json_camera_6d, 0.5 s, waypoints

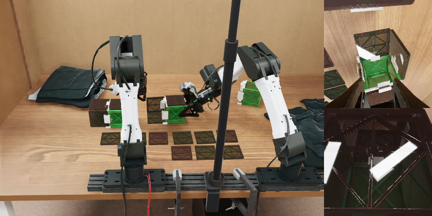R 76 7 1496, -84 48 24, -8 -55 83, 77. L -73 -48 1424, 31 63 71, -3 -75 67, 33. Camera 862, 0 -84 -54
{"right": {"position": [0.076, 0.007, 1.496], "rotation": [-0.532, -0.682, -0.502, -0.082, -0.548, 0.832], "gripper": 0.077}, "left": {"position": [-0.073, -0.048, 1.424], "rotation": [-0.950, 0.225, 0.216, -0.025, -0.746, 0.666], "gripper": 0.033}}

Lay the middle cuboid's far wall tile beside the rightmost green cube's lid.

{"right": {"position": [0.077, 0.007, 1.496], "rotation": [-0.533, -0.682, -0.501, -0.081, -0.548, 0.832], "gripper": 0.067}, "left": {"position": [-0.039, -0.067, 1.473], "rotation": [-0.942, 0.305, 0.137, -0.082, -0.607, 0.791], "gripper": 0.035}}
